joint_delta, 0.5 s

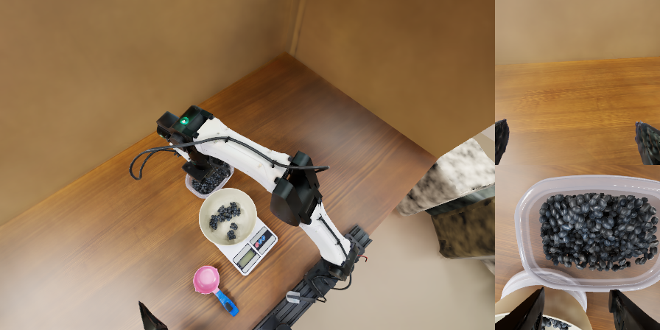R joints 18 132 129 -86 0 5, 428 -113 133, 1 1 -100, 22 -98 0, 45. L joints 2 2 0 -6 6 3, 244 240 167, 99 -7 -11, -8 -100 -5, 96. Camera 144 -32 766, 33 -28 -90, -64 -77 0

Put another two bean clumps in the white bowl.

R491518499509499497501 L500500500500500500501
